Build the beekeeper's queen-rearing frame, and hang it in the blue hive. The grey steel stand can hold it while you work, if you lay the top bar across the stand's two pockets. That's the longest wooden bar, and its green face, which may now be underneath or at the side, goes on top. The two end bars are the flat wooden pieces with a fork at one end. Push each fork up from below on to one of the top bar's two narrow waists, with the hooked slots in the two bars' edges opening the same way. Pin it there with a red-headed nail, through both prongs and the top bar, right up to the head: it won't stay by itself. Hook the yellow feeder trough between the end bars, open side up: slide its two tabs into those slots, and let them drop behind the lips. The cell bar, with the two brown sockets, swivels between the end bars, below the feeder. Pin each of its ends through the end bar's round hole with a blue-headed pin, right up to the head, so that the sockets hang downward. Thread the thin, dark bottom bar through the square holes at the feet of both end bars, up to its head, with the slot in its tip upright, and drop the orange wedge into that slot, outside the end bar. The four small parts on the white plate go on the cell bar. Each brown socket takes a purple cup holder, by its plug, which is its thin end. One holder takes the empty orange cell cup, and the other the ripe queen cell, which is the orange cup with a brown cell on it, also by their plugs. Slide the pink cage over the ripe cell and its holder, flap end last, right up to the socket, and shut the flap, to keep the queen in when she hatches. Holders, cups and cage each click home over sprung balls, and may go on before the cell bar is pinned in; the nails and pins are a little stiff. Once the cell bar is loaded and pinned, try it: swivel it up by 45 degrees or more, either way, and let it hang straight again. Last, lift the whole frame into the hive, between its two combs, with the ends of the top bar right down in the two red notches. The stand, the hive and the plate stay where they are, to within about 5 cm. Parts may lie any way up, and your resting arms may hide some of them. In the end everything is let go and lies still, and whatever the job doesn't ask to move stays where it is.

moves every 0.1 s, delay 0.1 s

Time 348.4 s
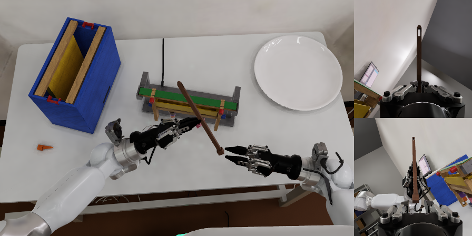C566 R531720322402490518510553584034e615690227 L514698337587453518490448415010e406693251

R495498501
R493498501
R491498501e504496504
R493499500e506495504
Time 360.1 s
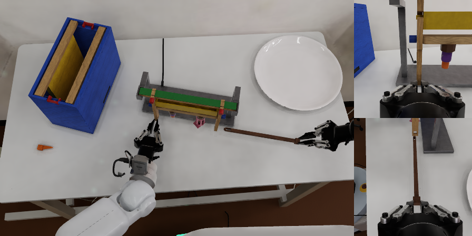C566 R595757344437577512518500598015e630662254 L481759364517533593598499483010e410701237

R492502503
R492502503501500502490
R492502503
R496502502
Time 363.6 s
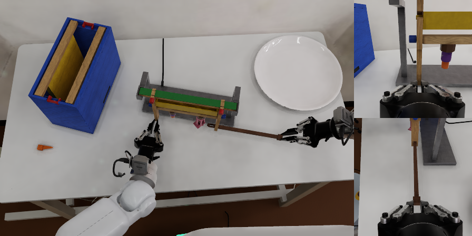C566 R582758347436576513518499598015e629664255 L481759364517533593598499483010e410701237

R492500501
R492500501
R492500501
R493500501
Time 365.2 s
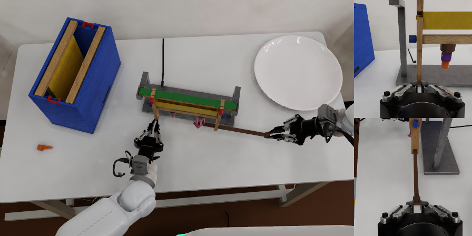C566 R571758349436576513518499598015e627666256 L481759364517533593598499483010e410701237

R493500501
R493500502
R493499502
R492499501
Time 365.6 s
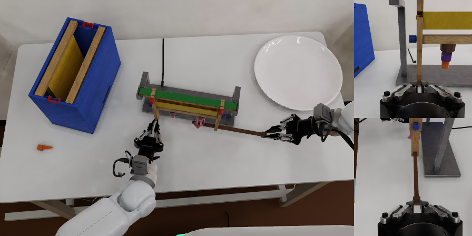C566 R569758349436576513518499598015e627667257 L481759364517533593598499483010e410701237

R492500501
R493500501
R493500502
R492499502
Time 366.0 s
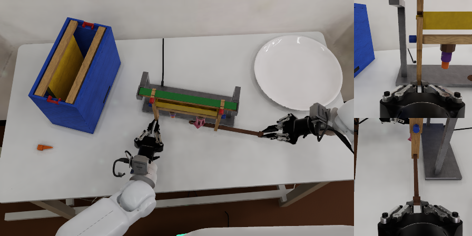C566 R566758350436576513518499598015e626667257 L481759364517533593598499483010e410701237

R492499501
R492500501
R492500502
R493499502
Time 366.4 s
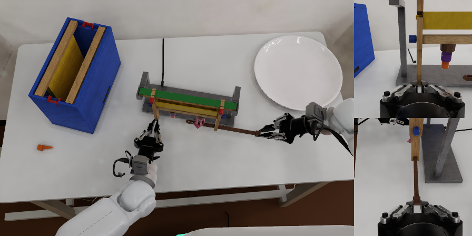C566 R564758350436576513518499598015e626668258 L481759364517533593598499483010e410701237

R493499501
R492500502
R492500502
R492499501
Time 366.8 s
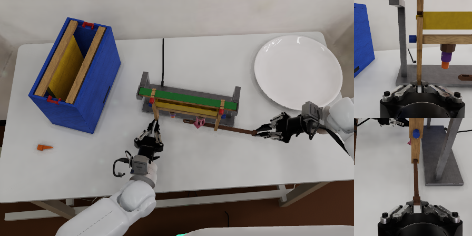C566 R561758351436576513518499598015e625668258 L481759364517533593598499483010e410701237

R492499501
R493499501
R493500502
R492500502
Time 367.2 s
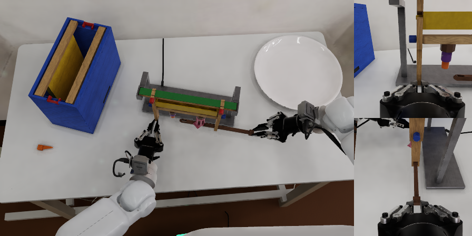C566 R559758351436576513518499598015e624669259 L481759364517533593598499483010e410701237

R493499502
R493499501
R492499502
R492500502
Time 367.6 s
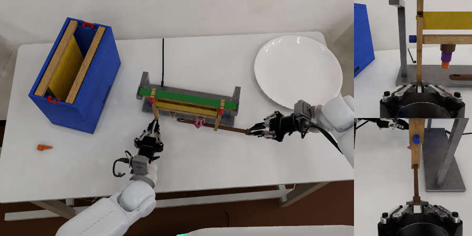C566 R556758352436576513518499598015e624669259 L481759364517533593598499483010e410701237

R492499502
R493499501
R493499501
R493500502
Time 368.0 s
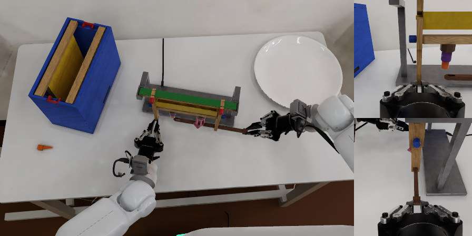C566 R554757352436576513518499598015e623670260 L481759364517533593598499483010e410701237

R492500502
R493499502
R493499501
R492499502
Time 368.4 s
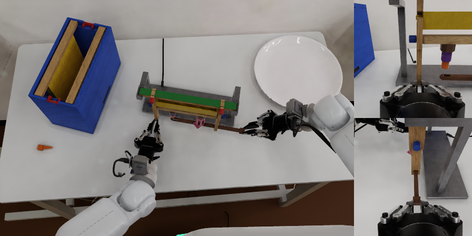C566 R551757353436576513518499598015e622670261 L481759364517533593598499483010e410701237

R492499502
R492499502500500499490
R492500501
R492500501e496506499
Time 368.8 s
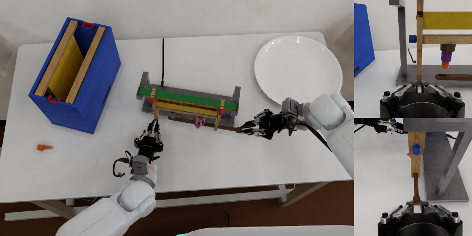C566 R549757353437577513519499598015e621671262 L481759364517533593598499483010e410701237

R492500501e496506500
R491500500
R492500500
R493500501
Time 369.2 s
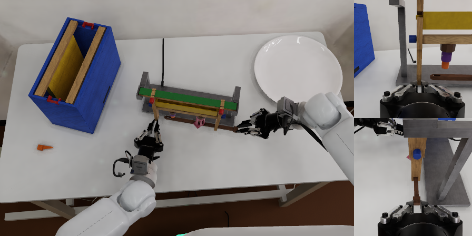C566 R546757354437577513519499598016e620672262 L481759364517533593598499483010e410701237

R492500501
R493499501
R495500501
R498500501
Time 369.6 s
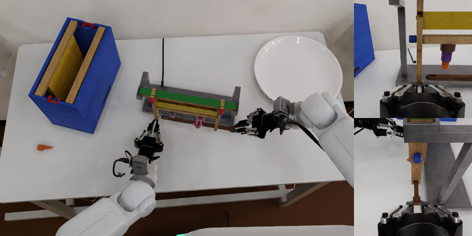C566 R544757354437577513518499598016e619673263 L481759364517533593598499483010e410701237

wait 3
R501499500
R501499499499501499490
hold
hold
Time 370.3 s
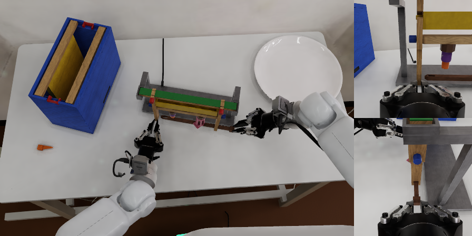C566 R543757354438577513519499598016e619673263 L481759364517533593598499483010e410701237

hold
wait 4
R497500501
R495500502
R492499502
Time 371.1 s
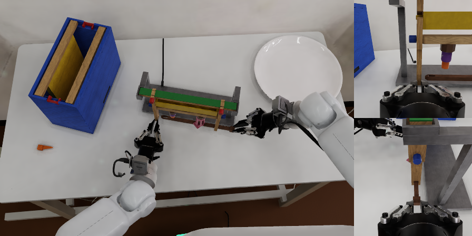C566 R543757354438577513519499598016e619673263 L481759364517533593598499483010e410701237

R491500502
R492500501
R492500501
R492500502
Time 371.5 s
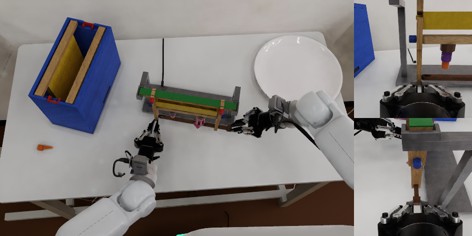C566 R541757354438577513519500598016e618673264 L481759364517533593598499483010e410701237

R500500500
R500500500
hold
hold
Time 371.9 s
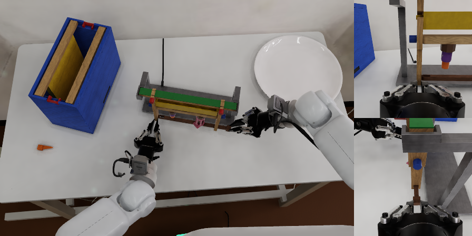C566 R541757355438577513519499598015e618673264 L481759364517533593598499483010e410701237

hold
R503500499
R505500499
R506500498
R507500498
R508500497499501499490
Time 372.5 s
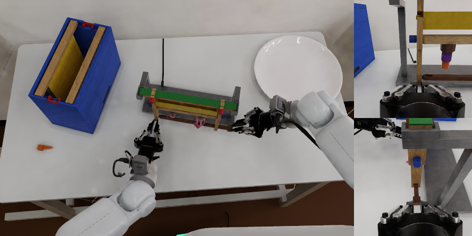C566 R542757354438577513519499598015e618673263 L481759364517533593598499483010e410701237

R507500498
R503500499
hold
hold
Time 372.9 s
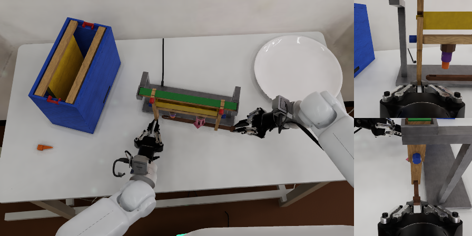C566 R544757354439578513520500598015e619673263 L481759364517533593598499483010e410701237

hold
R500500499
R500500498
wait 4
R498500501
R495500502
R493501502
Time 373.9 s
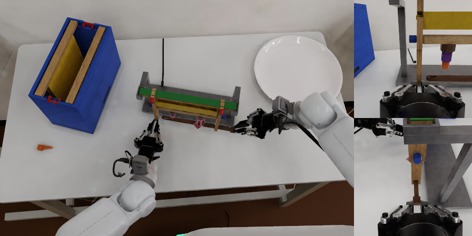C566 R544757353439578513520500598015e619673263 L481759364517533593598499483010e410701237

R491501502
R491500502
R491500502
R492500501
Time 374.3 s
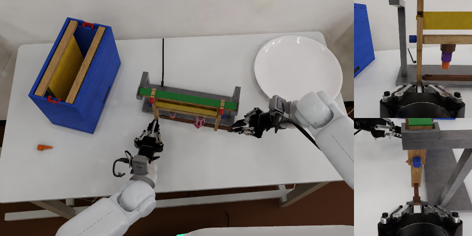C566 R542757354439578513520500598015e618673263 L481759364517533593598499483010e410701237

R492500502
R500500500
R500500500
hold
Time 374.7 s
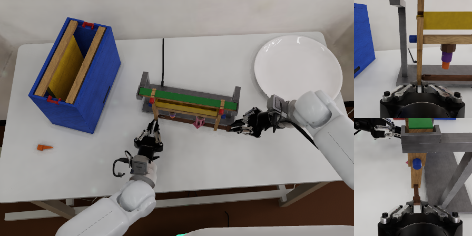C566 R541757354439578513520500598015e618673264 L481759364517533593598499483010e410701237

hold
hold
R502500500
R505500499
R506500499
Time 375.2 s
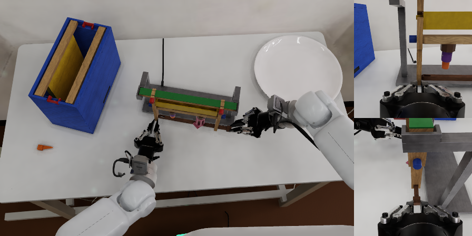C566 R541757354439578513520500598015e618673264 L481759364517533593598499483010e410701237

R507500498
R508500498
R506500499
R503500500
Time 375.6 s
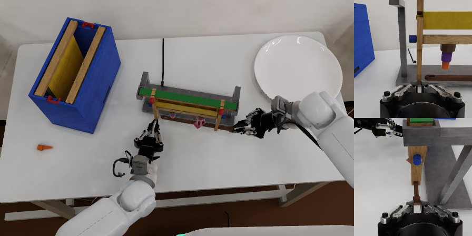C566 R544757354439578513520500598015e619673263 L481759364517533593598499483010e410701237

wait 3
R498500500
R496500501
R493500501
R491500501
R490500502
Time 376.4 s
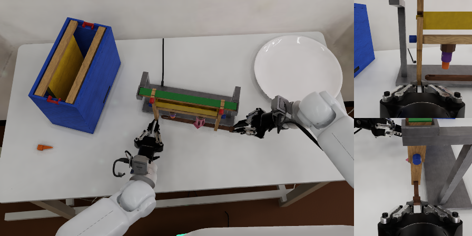C566 R543757354439578513520500598015e619673263 L481759364517533593598499483010e410701237

R490500502
R492500502
R492500502
R500500500
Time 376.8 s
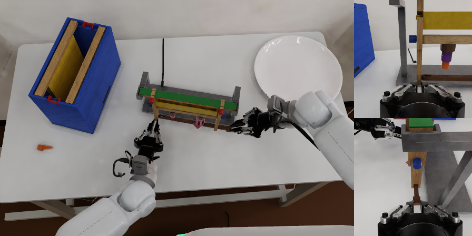C566 R541757354439578513520500598015e618673264 L481759364517533593598499483010e410701237

R500500500
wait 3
R502500500
R505500499
R506500499
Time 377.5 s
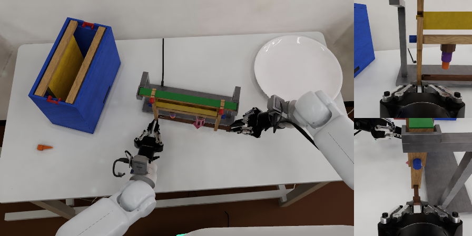C566 R541757354439578513520500598015e618673264 L481759364517533593598499483010e410701237

R507500498
R508500498
R507500499
R504500499
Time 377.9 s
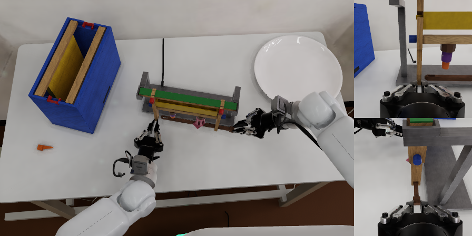C566 R544757354439578513520500598015e619673263 L481759364517533593598499483010e410701237

hold
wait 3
R497500500
R495500501
R493500501
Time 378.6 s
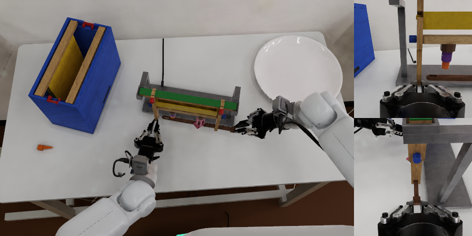C566 R544757354439578513520500598015e619673263 L481759364517533593598499483010e410701237

R491500502
R490500502
R490500502
R493500502
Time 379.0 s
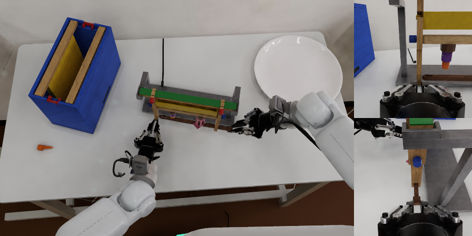C566 R542757354439578513520500598015e618673263 L481759364517533593598499483010e410701237

R493500502
R492500503
R493500503
R491500503
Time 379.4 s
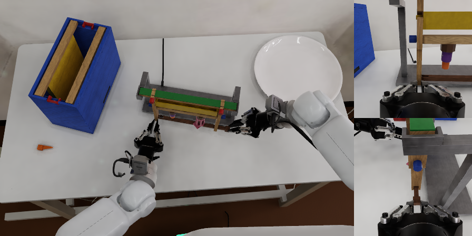C566 R539757354439578512520500598015e617674264 L481759364517533593598499483010e410701237

R492500503
R493500503
R493500503
R492500503
